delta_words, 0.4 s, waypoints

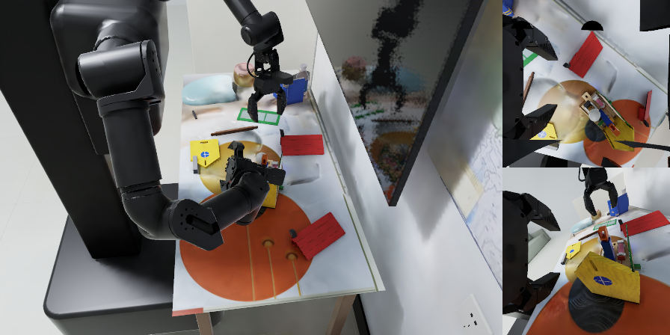R -82 894 896, -31 58 76, -24 72 -65, 104. L 63 920 1151, 5 96 -27, -82 -12 -56, 108. Camera 1032, 0 71 70, 100 0 0

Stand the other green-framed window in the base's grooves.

R right 0 tipaway 0 close 1 L left 26 down 38 away 114 tipaway 9 ccw 26 tipleft 6 close 1
